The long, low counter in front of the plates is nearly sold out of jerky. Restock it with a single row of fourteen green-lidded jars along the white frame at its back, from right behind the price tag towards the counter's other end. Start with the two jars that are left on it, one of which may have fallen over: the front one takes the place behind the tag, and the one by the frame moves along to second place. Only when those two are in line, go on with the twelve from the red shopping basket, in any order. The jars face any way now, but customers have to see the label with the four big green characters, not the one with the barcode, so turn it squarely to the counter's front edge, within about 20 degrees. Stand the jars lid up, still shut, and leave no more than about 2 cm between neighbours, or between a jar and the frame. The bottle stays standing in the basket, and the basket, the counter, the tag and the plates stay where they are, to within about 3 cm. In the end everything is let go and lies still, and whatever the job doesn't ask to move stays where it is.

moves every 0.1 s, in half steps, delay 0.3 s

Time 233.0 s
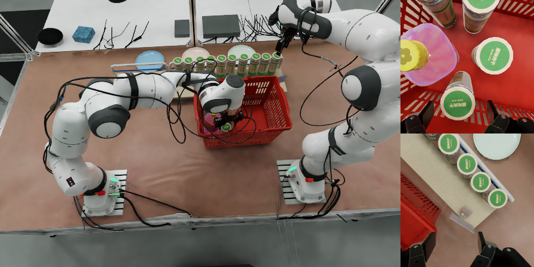C564 R602704463499600500565501576066e628621348 L533751380501600501595499530080e423646345

L494498497
L496498499
L496496499
L496496499
L496496499
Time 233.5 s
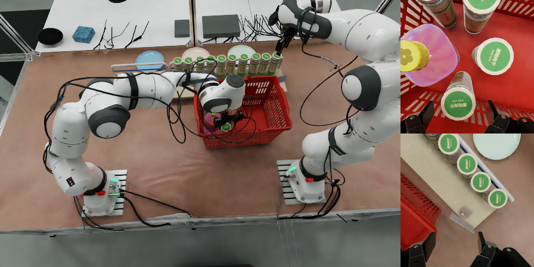C564 R602704463499600500565501576066e628621348 L532751380500600501595500530080e423646345

L496506499
L496514496497498500500
L496526496
L496534496
L499538499
L501536499
L506536500
L507534501
L507534501
L507532501
